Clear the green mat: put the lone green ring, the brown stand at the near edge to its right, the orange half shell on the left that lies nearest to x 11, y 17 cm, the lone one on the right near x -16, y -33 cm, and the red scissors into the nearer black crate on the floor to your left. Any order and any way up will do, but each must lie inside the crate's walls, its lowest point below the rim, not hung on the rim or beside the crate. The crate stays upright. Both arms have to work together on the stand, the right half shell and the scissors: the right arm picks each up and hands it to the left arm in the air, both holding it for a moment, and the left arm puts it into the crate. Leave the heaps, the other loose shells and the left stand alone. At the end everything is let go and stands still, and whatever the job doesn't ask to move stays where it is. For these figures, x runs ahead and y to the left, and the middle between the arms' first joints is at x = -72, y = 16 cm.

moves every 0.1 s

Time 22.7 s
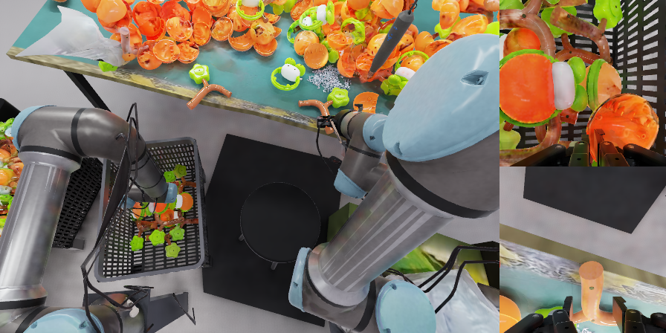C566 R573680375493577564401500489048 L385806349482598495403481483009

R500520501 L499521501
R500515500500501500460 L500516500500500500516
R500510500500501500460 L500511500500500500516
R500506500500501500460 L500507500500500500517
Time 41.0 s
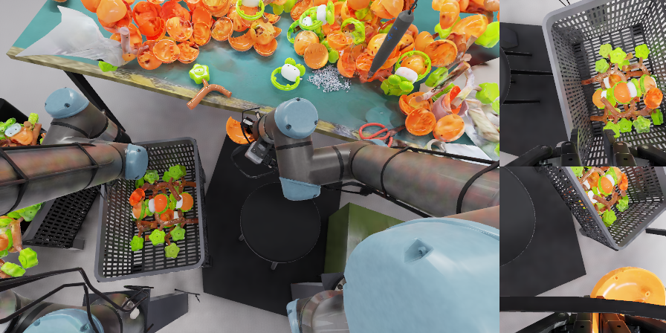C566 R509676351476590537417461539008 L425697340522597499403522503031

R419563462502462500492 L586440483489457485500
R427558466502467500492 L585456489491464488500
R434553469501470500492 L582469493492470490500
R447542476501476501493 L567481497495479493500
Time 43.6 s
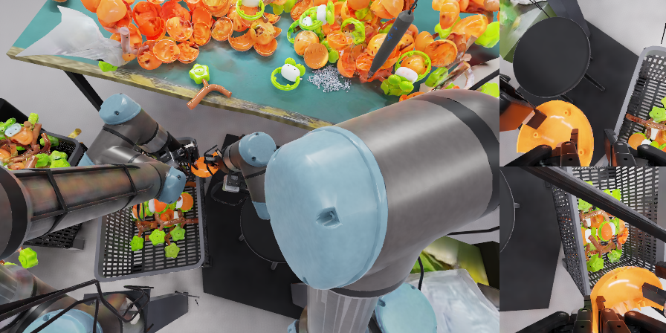C566 R483697339462589526408461501007 L464696334535594494417528452031

L501505499
L500503500500500500482
L499503500500500501492
L499502500500500501492
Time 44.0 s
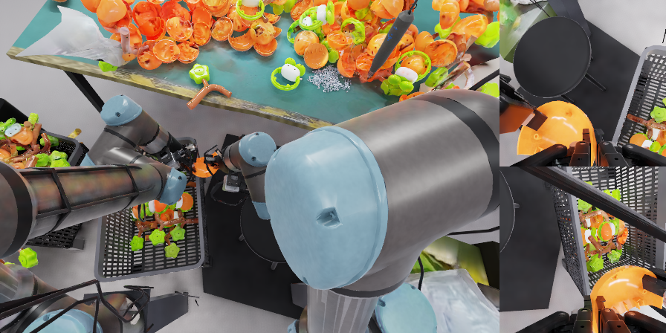C566 R483697339462589526408461501007 L464696334535593494417528452007

L499501500500500501492
L499501500
hold
hold
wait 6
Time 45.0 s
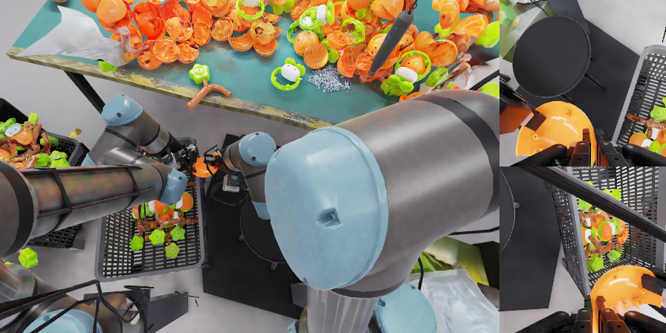C566 R483697339462589526408461501007 L464697334535594494417528452007

R500499500500500500520
R500499500500500500520
R500499500500500500520
R500499500499500500520
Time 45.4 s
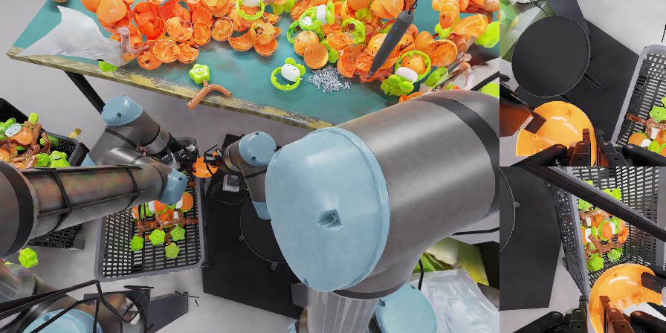C566 R483697339462589526408461501022 L464697334534594494417528452007

R504490497499500500510
R508481494
R519468492499503500540
R529459490498505500540
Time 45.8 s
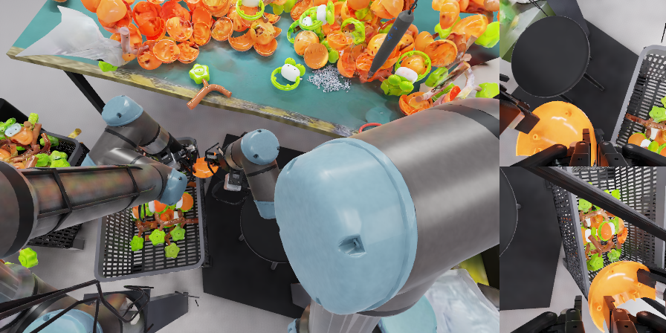C566 R484694338462589526408461501027 L464697334534594494417527452007

R549459497495515500540 L490505503
R565462503493523500540 L479511505499501499492
R580469511490531500539 L461522509
R590474516489537500523 L447531513498503498492
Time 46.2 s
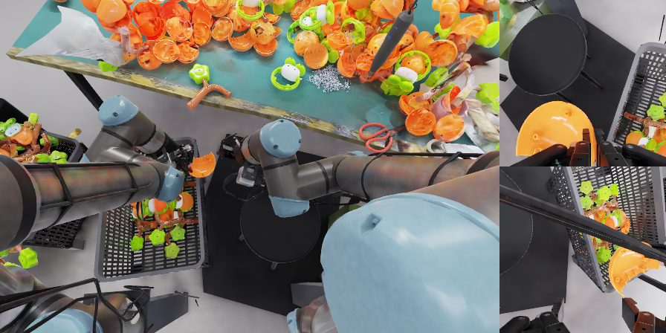C566 R499683339467590527410461519067 L459699335535594494417528452007

R596477519487541500513 L431541516498504498492
R599479520487543499513 L420548519497504498492
R601479521486544499500 L413552520497505498492
R601479521486544499500 L408555521497505498492
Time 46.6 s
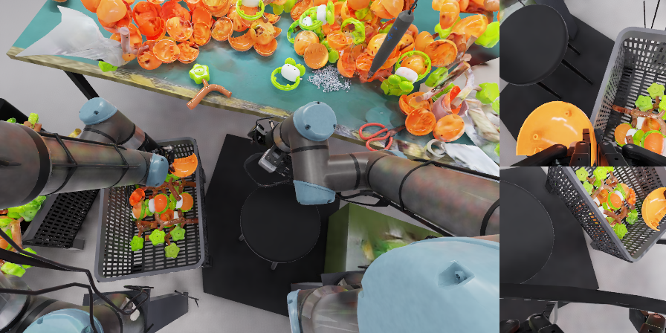C566 R522678344477594527422466553080 L441710339536593490415528454007

R601479522486544499500 L408559520497505497492
R601479522487544500500 L410563520498505497492
R602479522487545500500 L415571518498505497492
R602479522487545500500 L420577517498504498492
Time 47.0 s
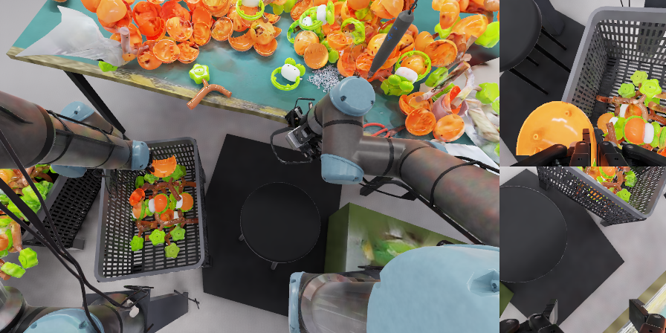C566 R544673350486596523443473578080 L422722343537592487414528457007

R603483522487545499500 L430586515498504498492
R603486522486544499500 L437593514498503499492
R603493522486544499500 L450600511499503499492
R603500522486543500500 L459605509
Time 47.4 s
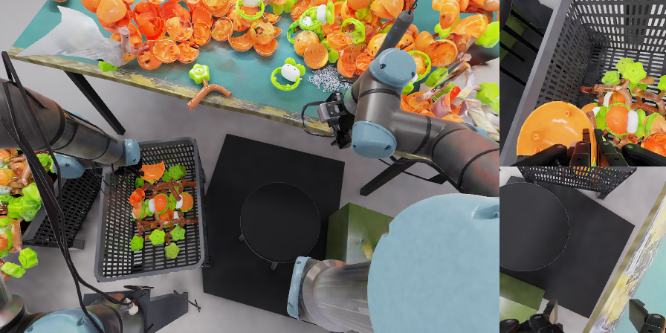C566 R571669356495599515480484597080 L405746347538591484413529459007

R601508521487542500500 L471608507
R599515521488540500500 L480609504
R588520519489535500500 L488601502
R579522517490531499500 L493593501
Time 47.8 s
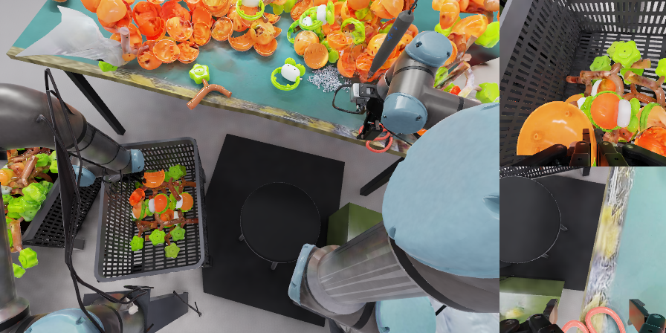C566 R595671362499600506513494599080 L399771349538591484413529460007

R562521513492524500500 L497574500
R548518510494519500500 L498559500
R531513506496512500500 L499539500
R518509504498507500500 L499524500
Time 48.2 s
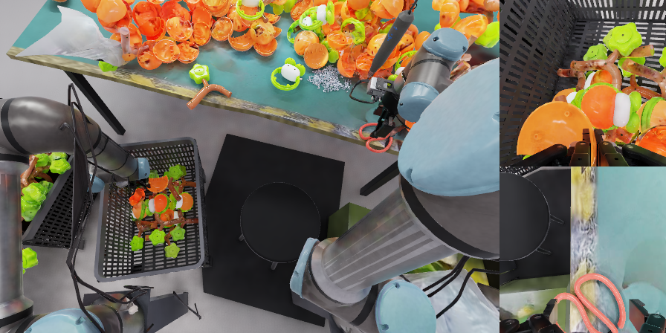C566 R607675365500600501530499595080 L398786349538591484413529460007

R509506502499504500500 L500513500
R504504501 L500507500
R502503501 L500503500
R501502501
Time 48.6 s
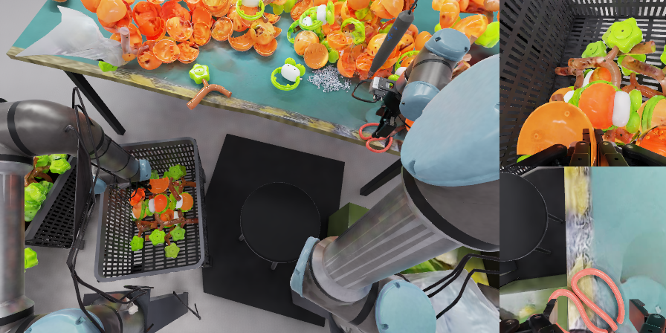C566 R609676365500600500532500595080 L398789349538591484413529460007

hold
L500498500
L500498500
L500498500
L500498500
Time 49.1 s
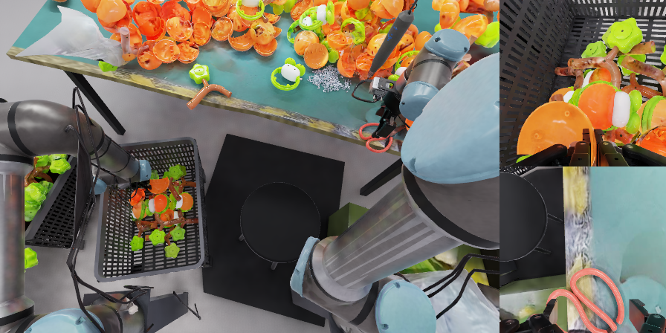C566 R609677365500600500532500595080 L398789349538591484413529460007

L500498501
hold
hold
hold
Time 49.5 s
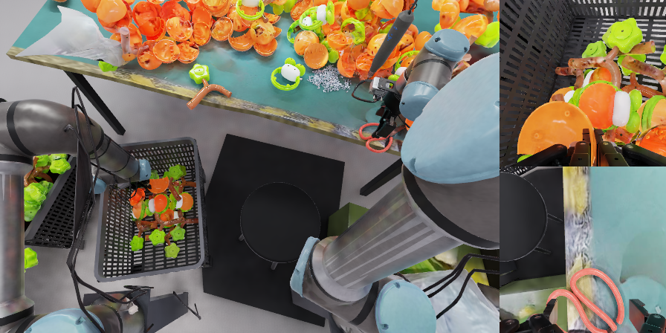C566 R609677365500600500532500595080 L398789349538591484413529460007

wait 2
R496506502 L499509501
R491512504 L499518503
R489517505 L498527504
R488522505 L498533504
R490524504 L498533503
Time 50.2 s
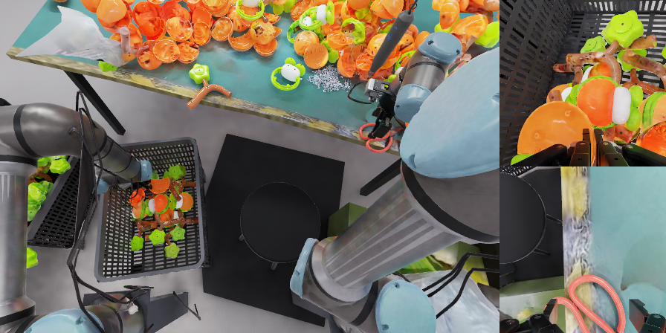C566 R607680366500600500532500595080 L398794350538591484413529460007

R492525503 L498531502
R495524502 L499527500
R496522501 L499524500
R498517500 L500518499499500500518
